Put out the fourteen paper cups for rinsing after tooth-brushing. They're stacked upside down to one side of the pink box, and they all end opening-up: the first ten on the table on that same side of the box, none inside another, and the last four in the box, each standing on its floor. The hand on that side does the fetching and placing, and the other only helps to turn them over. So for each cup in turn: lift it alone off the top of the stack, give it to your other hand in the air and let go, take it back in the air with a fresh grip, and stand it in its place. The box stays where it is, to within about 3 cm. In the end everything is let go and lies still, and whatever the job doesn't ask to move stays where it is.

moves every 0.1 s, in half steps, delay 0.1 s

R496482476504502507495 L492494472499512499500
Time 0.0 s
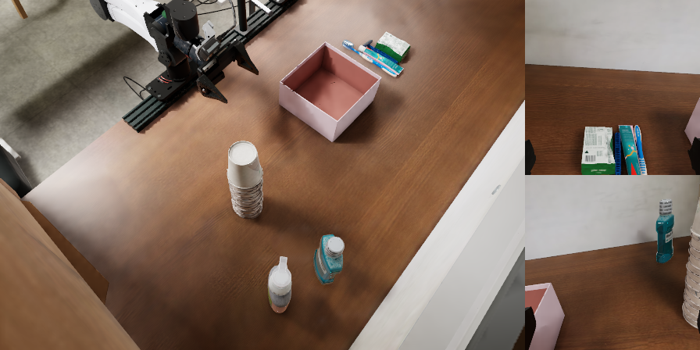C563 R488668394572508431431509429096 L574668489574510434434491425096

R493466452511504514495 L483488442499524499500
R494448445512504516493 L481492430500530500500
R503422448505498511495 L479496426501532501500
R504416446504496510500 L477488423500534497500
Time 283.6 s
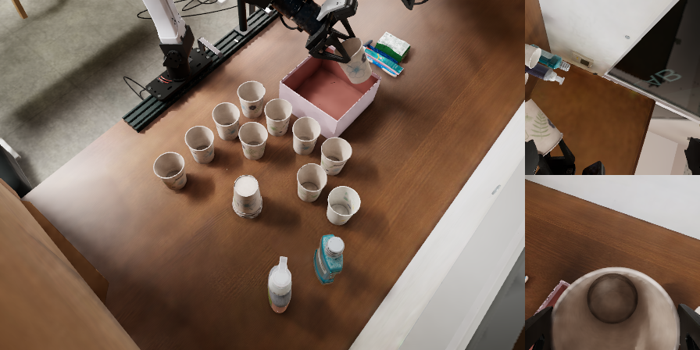C563 R549657411580553472474488404071 L598650445498502400548412497091

R519514523506484524500 L572488550500480500500
R518514522508482526500 L577482549500480500500
R516514523508482526500 L579484549500478500500
R518514525506484524500 L578490547500478500500
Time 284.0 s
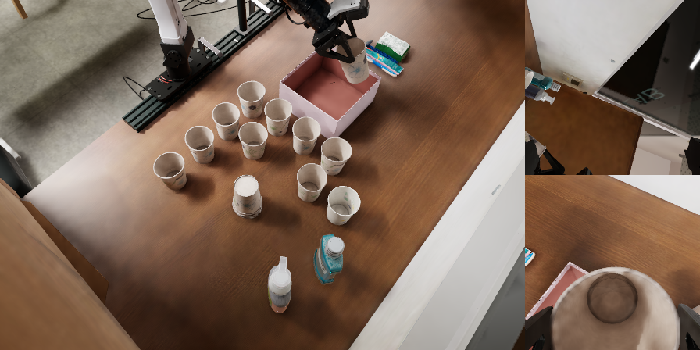C563 R551659412573565478481488403071 L608647452508502400547412502091

R518514522507486521500 L574498543500480503500
R515514519505486517500 L568506537501482504500
R512512519505488514500 L561514530501484507500
R509510519505488511500 L555518525503486509500
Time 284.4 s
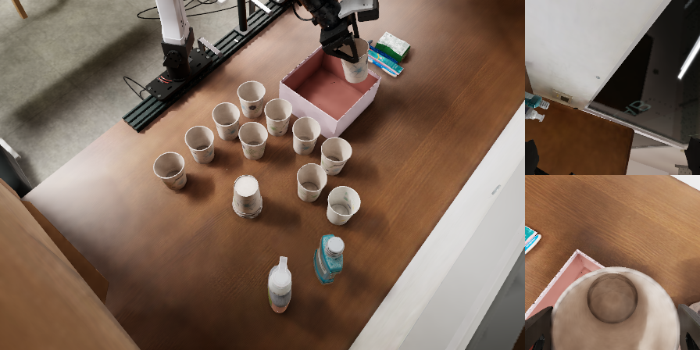C563 R553660414565574484488489401071 L618643460518500402544410508091

R512514522507488519500 L542520515509490472500
R512518524508486526500 L531520509516494441500
R518520525508484526500 L524522505519496424500
R514514523505486514500 L523520503516496441500
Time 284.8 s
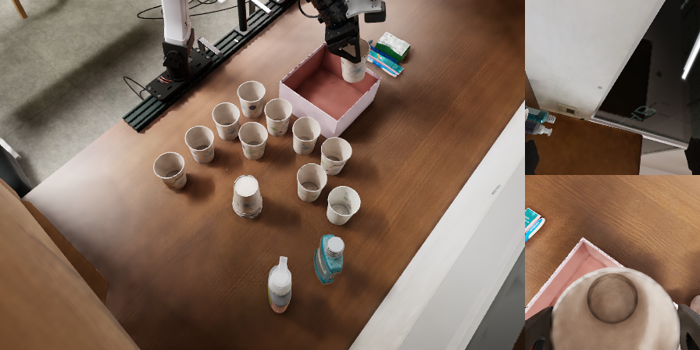C563 R555661415555583488493490401071 L620643461521501402525403504091

R514512523507488513500 L523520503516496441500
R509514524508488517500 L523520503517496434500
R515518524508486520500 L523520503519496427500
R513522526508486520500 L523520503519496427500
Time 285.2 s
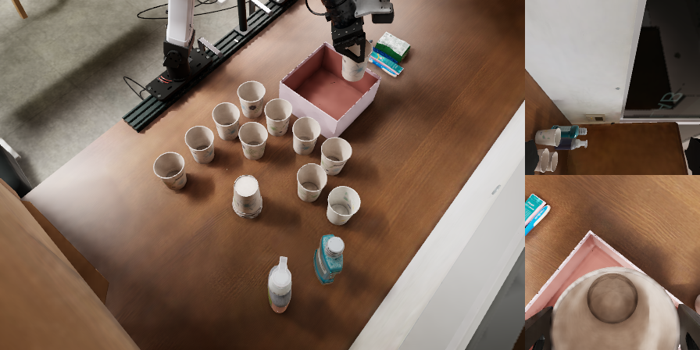C563 R556662416549587492497492400071 L621642461521501402497400499091

R511516523507488513500 L523520503514496448500
R507512519504492504500 L521520505509498469500
R502508517503494503500 L520520503506498486500
R501508516503494503500 L520520503503498494500
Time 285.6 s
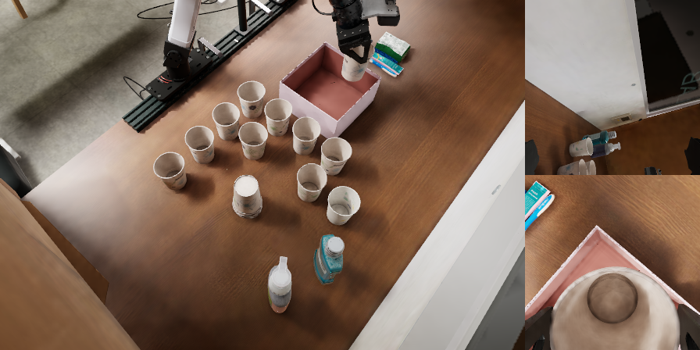C563 R558663417544590495501494400071 L621642461522501402471405493091

R501508516503494503500 L521520502
R500510514503494503500 L520520503
R500510511503496503500 L517516503
R500508508 L508504503
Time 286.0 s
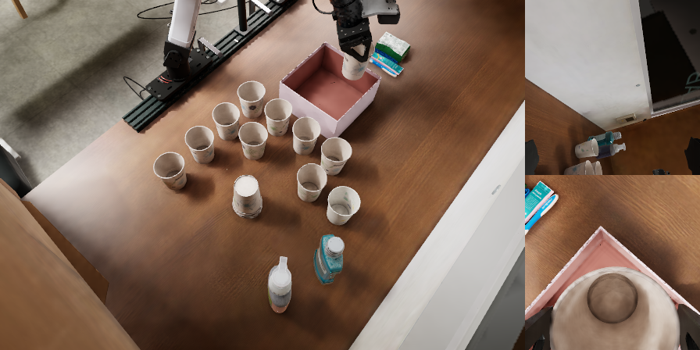C563 R558663418544590495502494400071 L623644462522502402471405492091

R498508504 L504498502
R499504501
hold
hold
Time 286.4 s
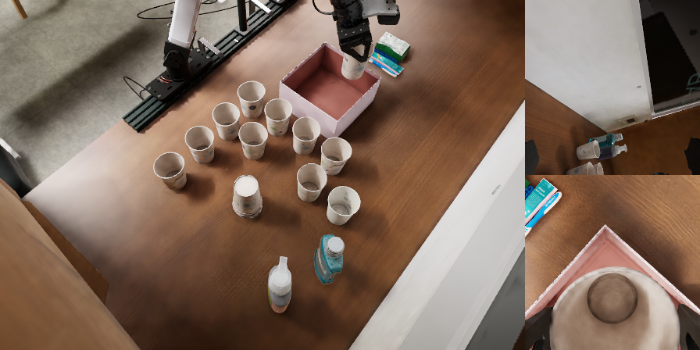C563 R558664419543590497503495400071 L624644462523501403470405492091

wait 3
R507530504 L500500500510500458500
R515558507 L500500500521500414500
R510562507 L500500500519500418500
R500580506501500507500 L500500500524500400500
R500584503 L500502500527500386500
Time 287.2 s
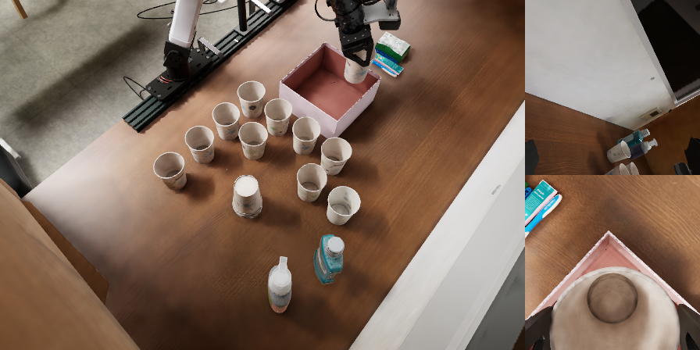C563 R561670420545589497504495400071 L624643462523501403442420486091

R497566503 L499502499522500404500
R491570503501502507500 L500502500522500404500
R496564501 L500502500522500407500
R493564501 L499502499522500410500
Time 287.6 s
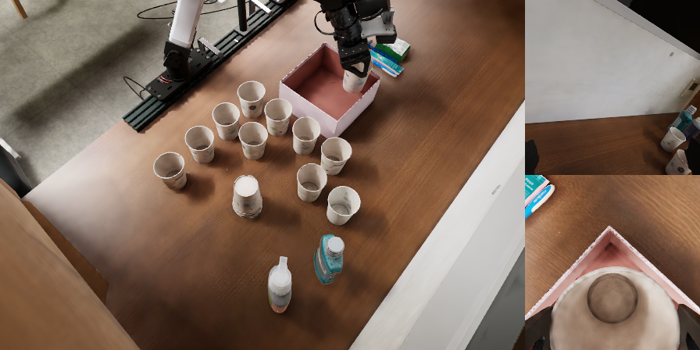C563 R562679420545589497504494400071 L624642462523501403411459479091

R489556503501502507500 L500502500517500428500
R492548500 L499502499511500454500
R497540500 L499504499505500476500
R497538500 L499504499503500489500
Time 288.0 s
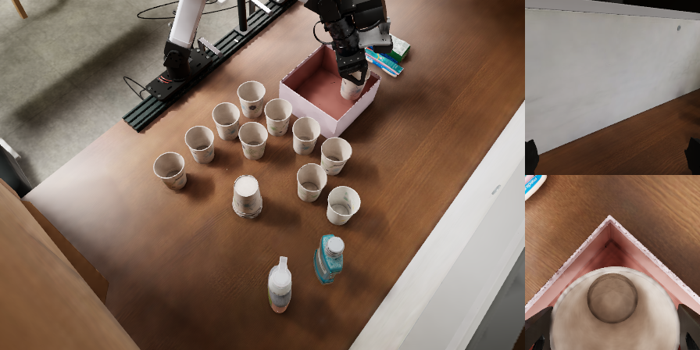C563 R562687420544590497504495400071 L623641462523500403403494478091

R494536500 L499506499
R494534500 L497506500
R494532500 L497506500
R494534500 L497506500
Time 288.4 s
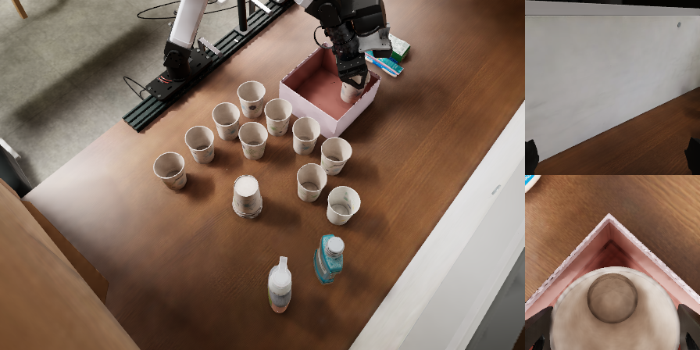C563 R562690420544590497504495400071 L623641462523500403403497477091

R494532500 L497506500
R494528500 L499506499
R493520501 L499504499
R492516500
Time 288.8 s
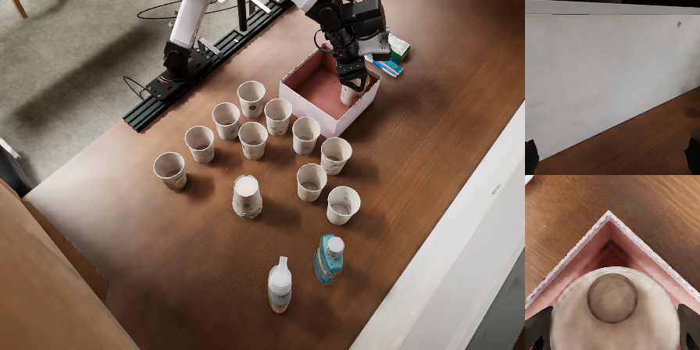C563 R563692420543590497504495400071 L623642462523500403403497477091

R492516500
R493514501
R494514500
R494510500
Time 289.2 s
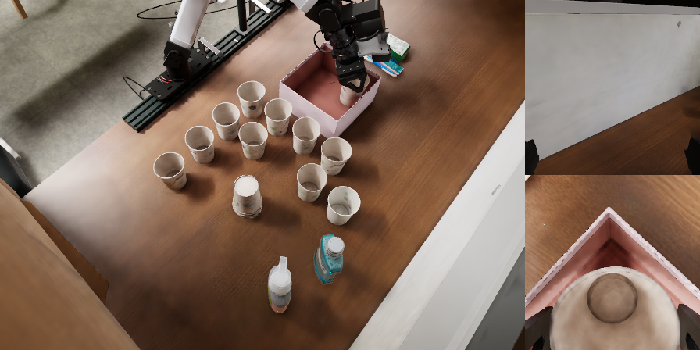C563 R562693420543590497504495400071 L623642462523500403403496477091

R496508498
R497506500
hold
hold
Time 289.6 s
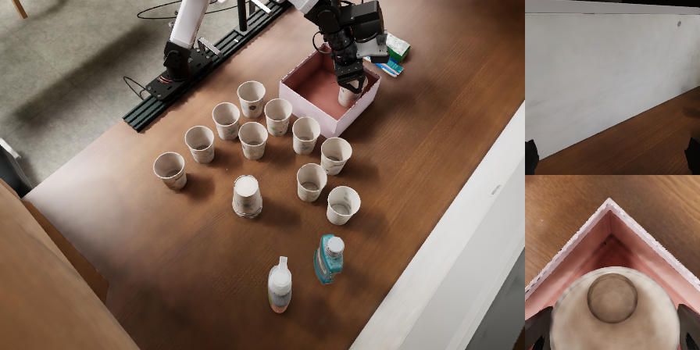C563 R562694420543590497504495400071 L623642462523500403403496477091

hold
hold
R500500500499500499514
R500500500499500499510
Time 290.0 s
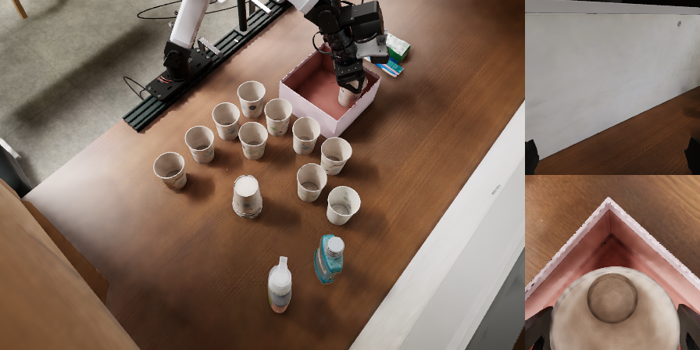C563 R562694420543590497504495400073 L623642462523500403403496477091

R501468499499500493500
R506436497498500486500
R507434496496500484500
R509406497496500479500
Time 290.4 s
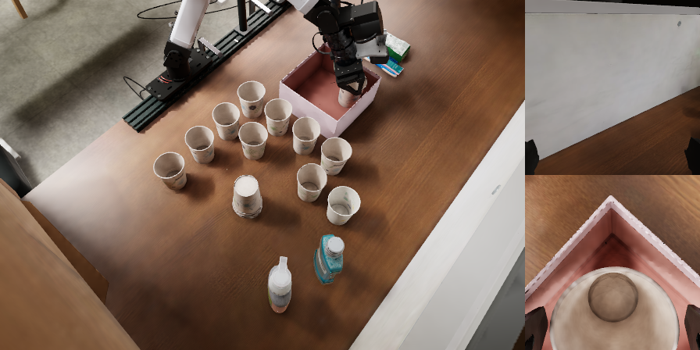C563 R562694420543590497504495400081 L623642462523500403403496477091

R509386497496500473500
R506398497496500476500
R488402484496506479500
R470410468496512484500
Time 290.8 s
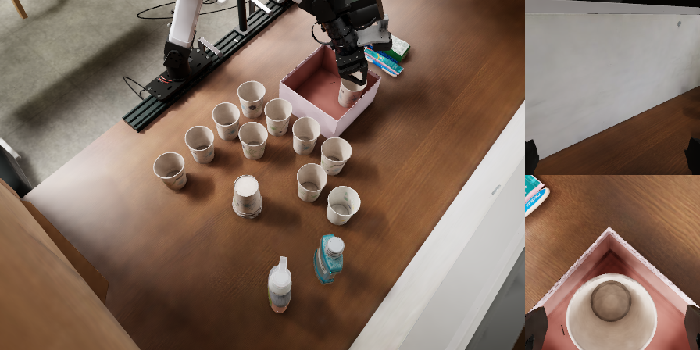C563 R562682420552585496503494400081 L623642462523500403403496477091

R448432451496518484500 L478504482500506500500
R437450436495524483500 L454508463500512500500
R433470426493526484500 L438508452500516500500
R433478429495526486500 L429500446500518497500
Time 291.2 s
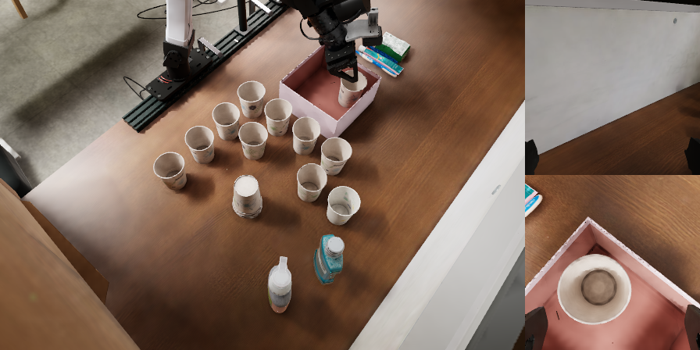C563 R555677415556583491495493400081 L620645459519502402402494481091

R434478430495526486500 L428488447497518494500
R432476432493526484500 L428480450496516490500
R434474430493526484500 L428478450496516490500
R432478432493526484500 L428480450495516491500
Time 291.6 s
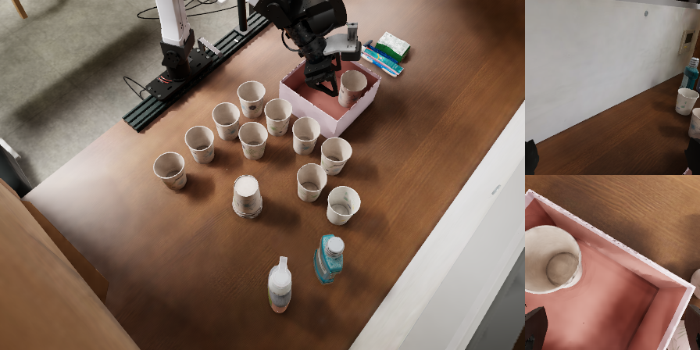C563 R544679405558580483482492402081 L609648449508503400401492492091

R432478432492526486500 L431480450495516491500
R431480433493526487500 L431482450496516493500
R432480432492526486500 L429482451496516493500
R434480433493526484500 L430482453496516493500
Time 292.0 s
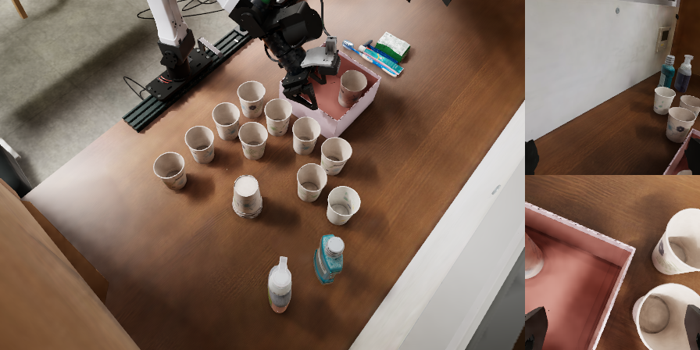C563 R531679394559576472467491406081 L597649439496503400400492503091

R432482435492524486500 L430482453496516493500
R431480436492524486500 L432484452493516493500
R434480439493522487500 L432486452493516493500
R434480439493522487500 L433494450496516496500
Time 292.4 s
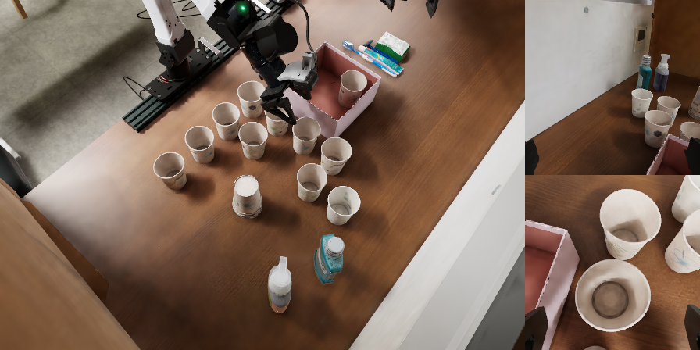C563 R519680384557572461452490413081 L585648430486501401401495514091

R435480440492520486500 L435502449499516499500
R436482445492518486500 L439504447499514499500
R436482445493516487500 L442504445499514499500
R436482445493516487500 L443498443496514496500
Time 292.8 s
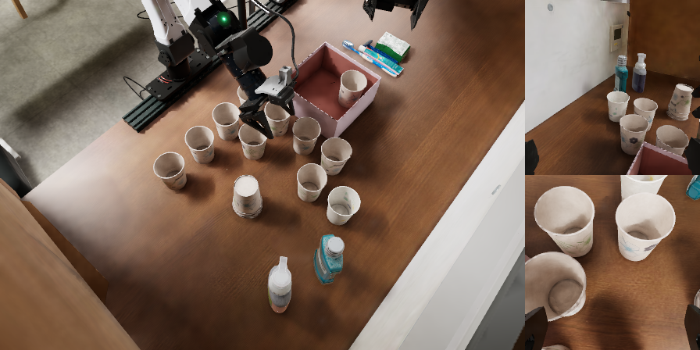C563 R508680374555568451439492421081 L573651422476503403403493524091

R438480446492516486500 L445490442494514494500
R439480447490516487500 L446484441492516494500
R439480447492516488500 L445480439492516494500
R442482450492514488500 L449484444493514496500
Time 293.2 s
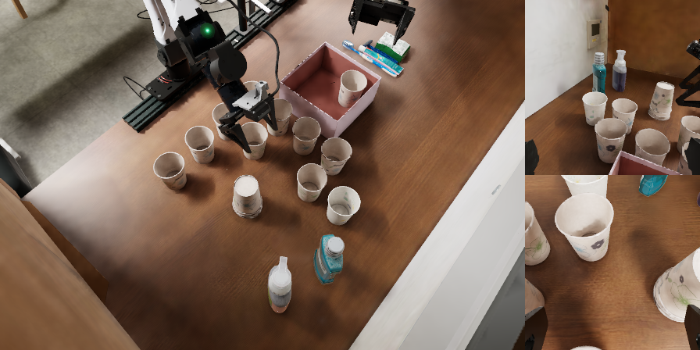C563 R498680365552564444430494429081 L563653415467503406406493532091

R460482466493508490500 L464482457493510496500
R468486475493504493500 L473482463493508496500
R472486477494504494500 L475482465493506496500
R471488475494506494500 L474482467493508496500
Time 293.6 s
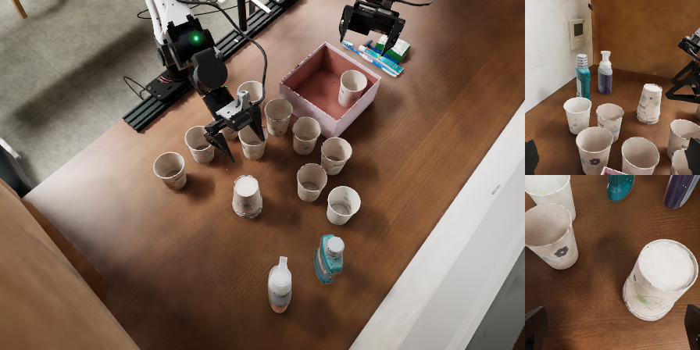C563 R491680359550561438424496435081 L556654408461503408408493539091

R474490478496504496500 L477482470493506496500
R478492482496502496500 L482482473493506496500
R481494485497502497500 L485482476493504496500
R485494487 L486482477494504497500
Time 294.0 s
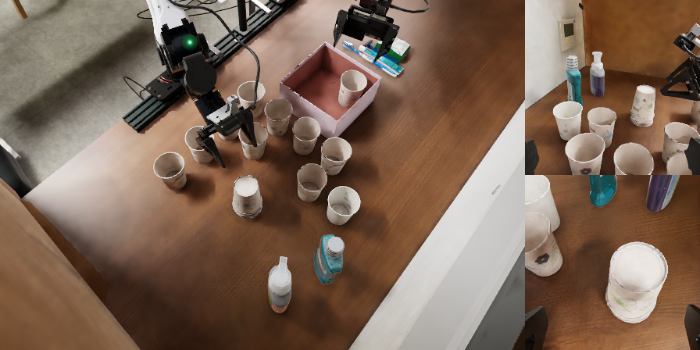C563 R487679356548559435421497438081 L552654405458503409410493542091

R485494487497502497500 L488482478494504497500
R485492487 L488482478494504497500
R485490487494502497500 L488484478494504497500
R489492491 L492484483494502497500
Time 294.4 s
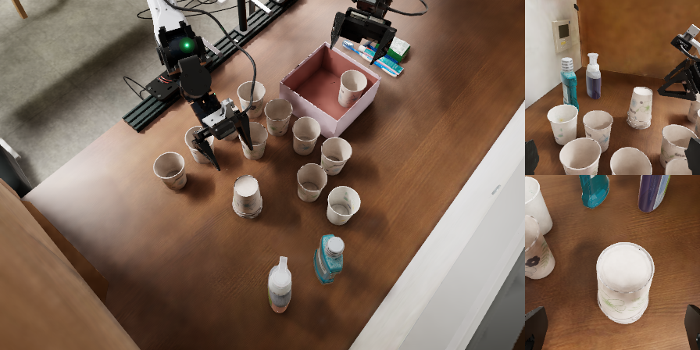C563 R484679354548558434420498440081 L550654403456503410411494544091

R493492496 L496484484494502497500
R496494498 L499482487494500497500
R496494498 L499482487494500497500
R496494498 L500482489494500497500
R496494498 L499482490494500497500
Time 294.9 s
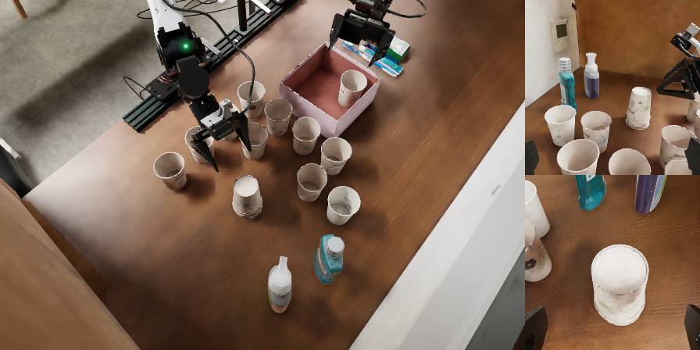C563 R484679353547558433419498441081 L550654402455503411411494545091

R497494497 L499486493
R499494499 L500492494
R500494500 L500496497
R500494500
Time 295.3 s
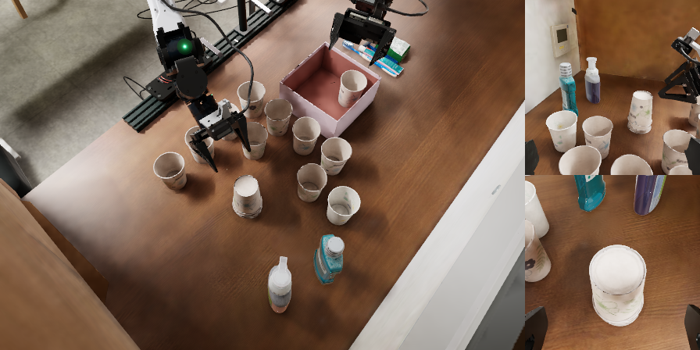C563 R484679353548557433420498440081 L550652401455502411411495545091

R500496500
R500496500
R499496499
R500496500
R500496500
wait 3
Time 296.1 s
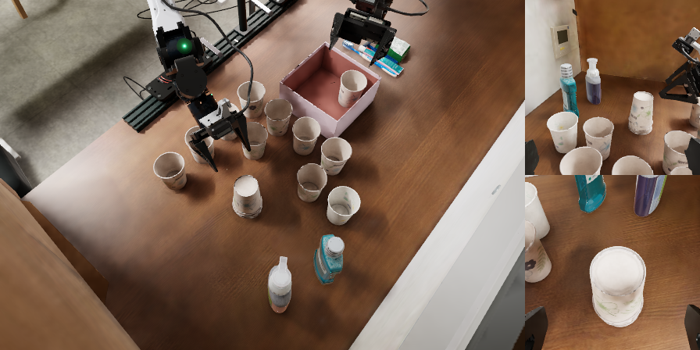C563 R484679353548557433420497440081 L550652401455501411411496545091

R510514485
R522530468
R518536475
R516540474508502503500
R522522468
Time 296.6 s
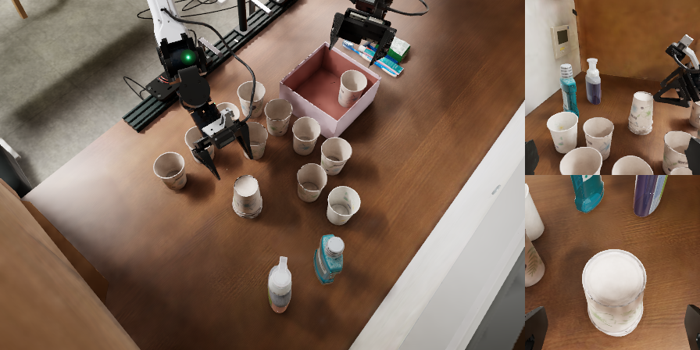C563 R485683350548556433420497440081 L550652401455501411411496545091

R526524464
R521512469
R519504471
R518500469
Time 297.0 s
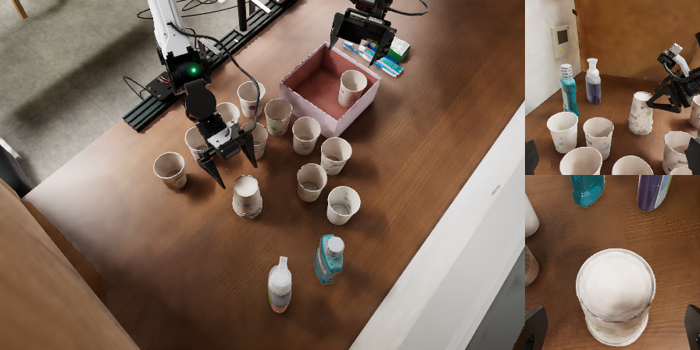C563 R487687347548558434420498439081 L550652401455501411411496545091

R519504471
R518506472
R519504474
R519504474
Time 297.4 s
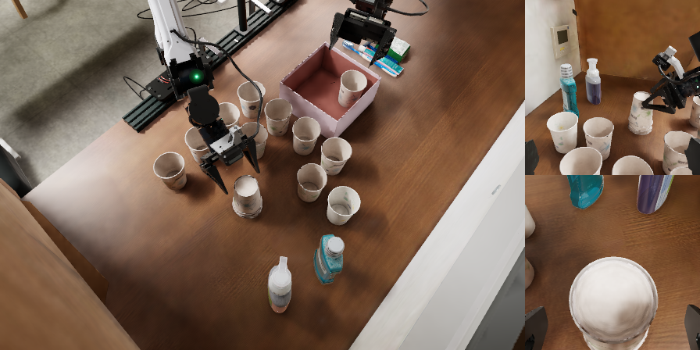C563 R489689345548558434420498439081 L550652401455501411411496545091

R518504475
R515502478
R512498481
R512494483
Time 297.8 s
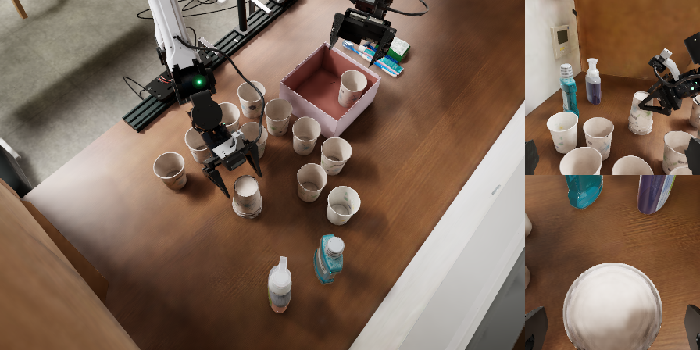C563 R490691343548558434420498440081 L550652401455501411411496545091

R512494483
R510494485
R510494485
R507496487
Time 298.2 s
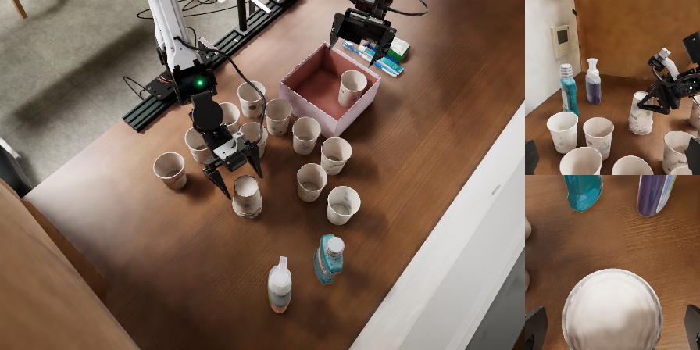C563 R491690342548557434420498440081 L550652401455501411411496545091

R504500493
hold
hold
hold
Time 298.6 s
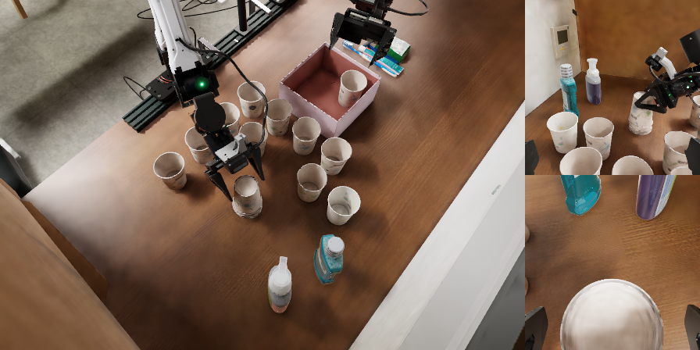C563 R491690341548557433420498441081 L550652401455501411411496545091

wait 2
R500500500499500501495
R500498500499500501495
R500500500500500500490
R499500501500500500490
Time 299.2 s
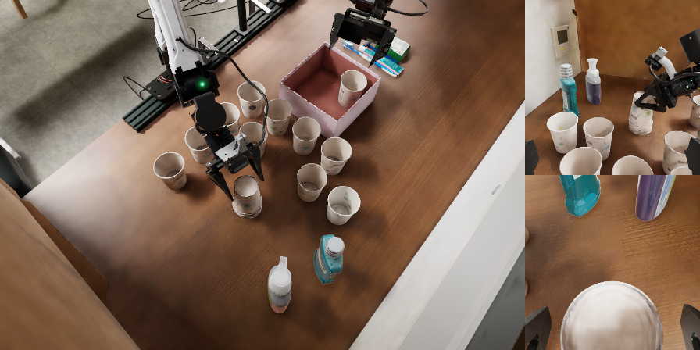C563 R491690341547557433419497441073 L550652401455501411411496545091

R499500501500500500490
R500500500500500500490
R499500501500500500490
R499500501500500500490
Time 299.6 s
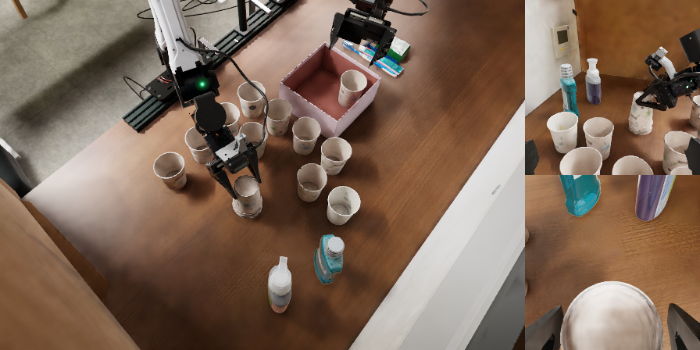C563 R491690341547557433419497441059 L550652401455501411411496545091

R499500501500500500490
R499500501500500500490
R499500501500500500495
R500500500500500500495
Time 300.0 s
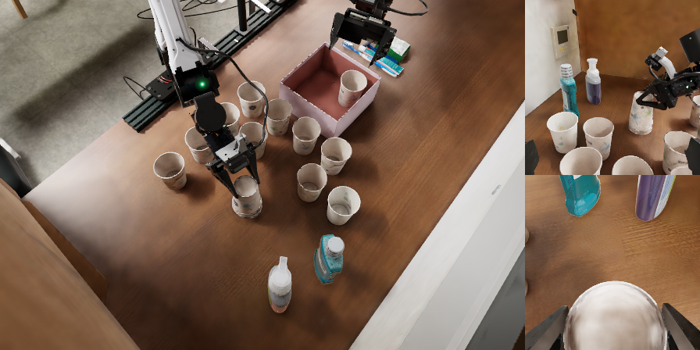C563 R491690341547557433419497441054 L550652401455501411411496545091

R500490497499500499495
R503478494496500498505
R504458493
R504436490
R506408489493500496500
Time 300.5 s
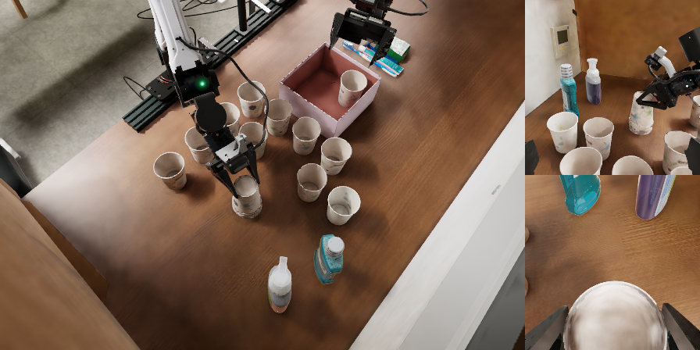C563 R491688341547559434419498441054 L550652401455501411411496545091

R506390489489500494500
R504384493490500496500
R504384496493500496500
R508384503494498497500
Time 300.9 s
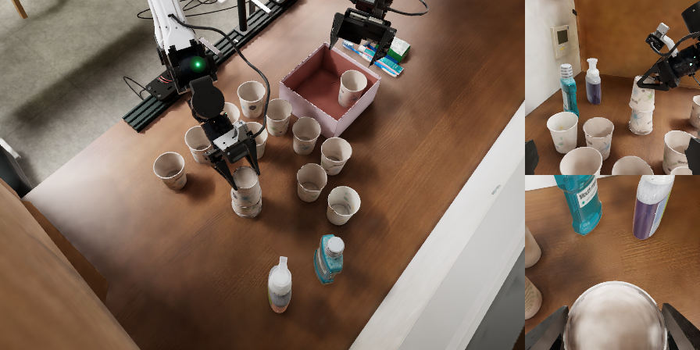C563 R491674340547558434419498441054 L550652401455501411411496545091

R514382512496498498500
R533402532496484498500
R548422545493470496500
R543448542494470497500
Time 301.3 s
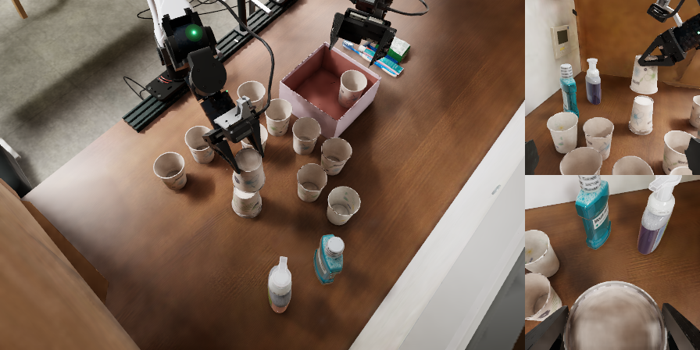C563 R494661343549559436422498438054 L550652401455501411411496545091

R550460552496464498500
R559458560494462497500
R561454561493460496500
R563452564493460496500
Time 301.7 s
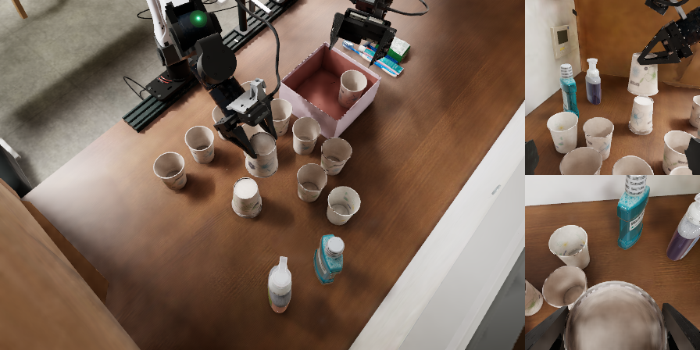C563 R503657351560560446434498425054 L550652401455501411411496545092

R563452567494458494500
R561456564494460494500
R559454565494458494500
R559454568494458494500
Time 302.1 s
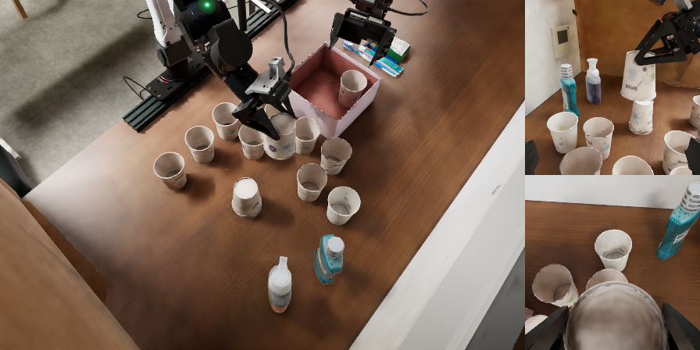C563 R511654358568559457447499415054 L550652401455501411411496545092

R558456564494460494500
R559458565496458496500
R562462568497458497500
R559470562497460497500
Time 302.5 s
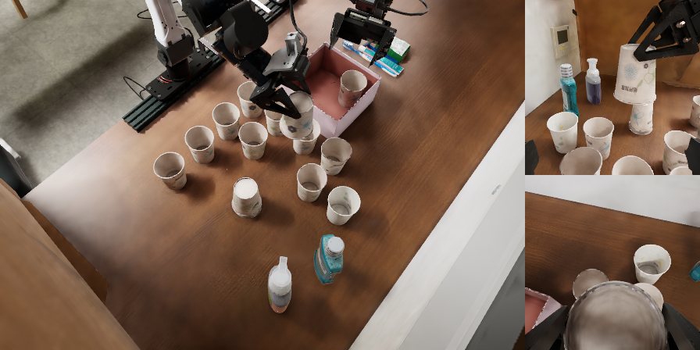C563 R520648367576558470465498406054 L550652401455501411411496545092

R561478564500458497500
R561480567501458499500
R558478564500460497500
R556476568500460497500
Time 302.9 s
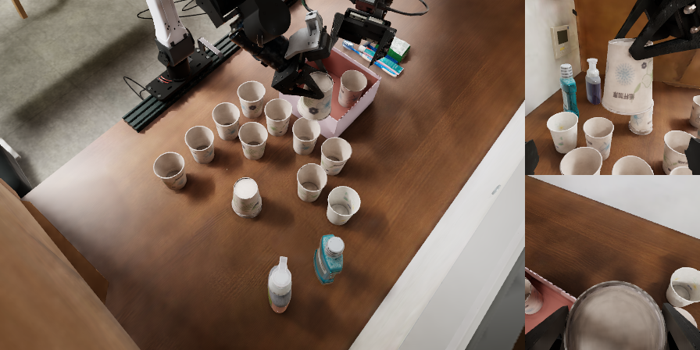C563 R531644378581558487486498401054 L550652401455501411411496545092

R555478572500460497500
R549482566500464497500
R546488569500474497500
R541492566501484499500
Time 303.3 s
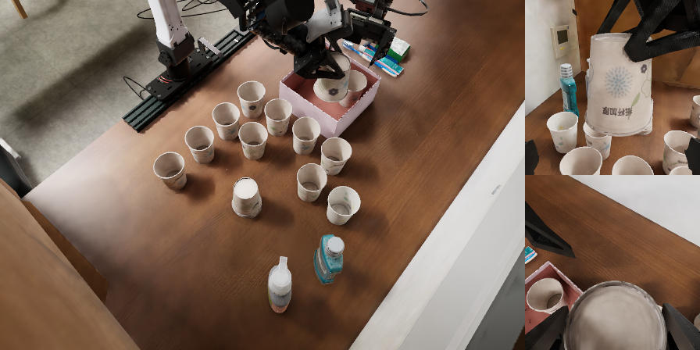C563 R539642386582557499501498400054 L550652401455501411411496545092

R538492563501492499500
R523494536
R515496524
R512498522
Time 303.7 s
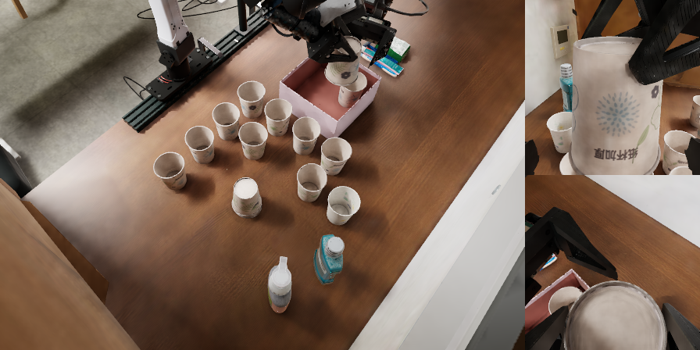C563 R545641395582557505508497400054 L549652401455501411411496545092

R512498527
R511500526
R507500521
R504502518
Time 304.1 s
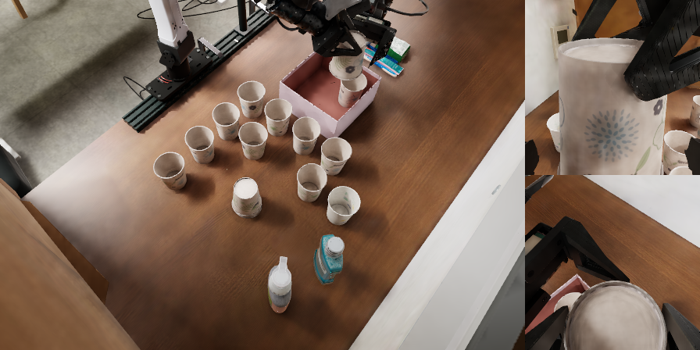C563 R547641399582557504507497400054 L549652401455501411411496545092

R502502517
R501502518
R502504520
R500504514
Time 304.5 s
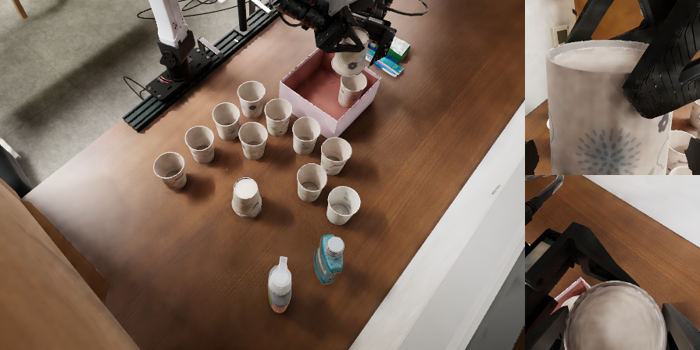C563 R549640402582557504507497400054 L549652401455501411411496545092

R496504510
R494506506
R494504506
R494504506
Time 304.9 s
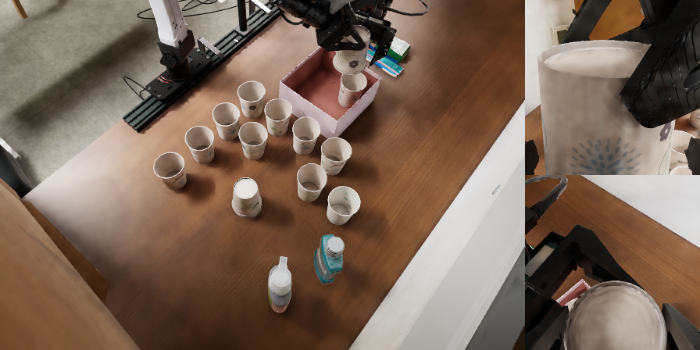C563 R549640402582557503506497400054 L549652401455501411411496545092

R493504507
R494504506
R494502506
R496498504
R497498503
